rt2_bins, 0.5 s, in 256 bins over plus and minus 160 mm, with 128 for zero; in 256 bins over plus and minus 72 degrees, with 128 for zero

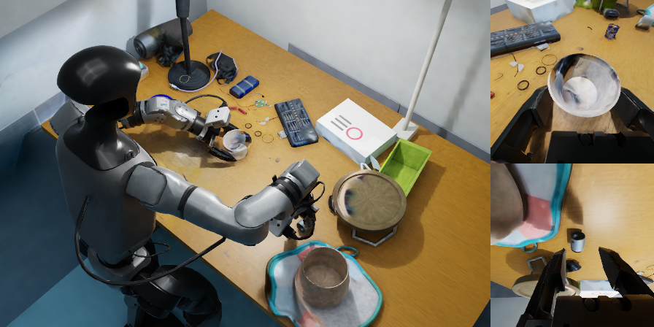R 251 -304 62, 21 -1 -98, 4 100 0, 47. L 328 -30 18, 44 -74 -51, -85 -52 2, 79. Camera -325 -666 1120, 45 42 -79, 68 -73 0

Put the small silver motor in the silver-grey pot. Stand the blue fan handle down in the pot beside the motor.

0 128 128 128 128 128 128 108 111 157 147 131 127 126 123
